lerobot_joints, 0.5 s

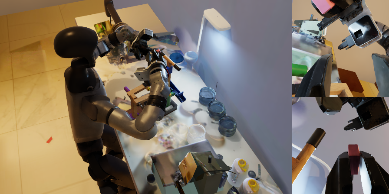R joints -86 -70 54 -14 -16 -24 8, 284 31 310, 32 94 -14, -44 28 85, 9. L joints -52 60 -11 1 -85 52 -64, 244 55 274, -14 -98 11, -89 17 42, 37. Camera -43 -771 1028, 22 63 -75, 94 -33 0
{"right_j1.pos": -85.6, "right_j2.pos": -70.5, "right_j3.pos": 53.6, "right_j4.pos": -14.0, "right_j5.pos": -16.5, "right_j6.pos": -24.4, "right_j7.pos": 7.9, "right_grip.pos": 11, "left_j1.pos": -51.6, "left_j2.pos": 59.6, "left_j3.pos": -11.3, "left_j4.pos": 1.3, "left_j5.pos": -85.4, "left_j6.pos": 51.8, "left_j7.pos": -64.5, "left_grip.pos": 46}

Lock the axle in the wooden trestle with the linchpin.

{"right_j1.pos": -86.3, "right_j2.pos": -72.6, "right_j3.pos": 53.4, "right_j4.pos": -16.4, "right_j5.pos": 2.4, "right_j6.pos": -21.0, "right_j7.pos": 15.9, "right_grip.pos": 0, "left_j1.pos": -44.8, "left_j2.pos": 59.2, "left_j3.pos": -12.4, "left_j4.pos": -16.4, "left_j5.pos": -77.8, "left_j6.pos": 45.6, "left_j7.pos": -57.4, "left_grip.pos": 46}
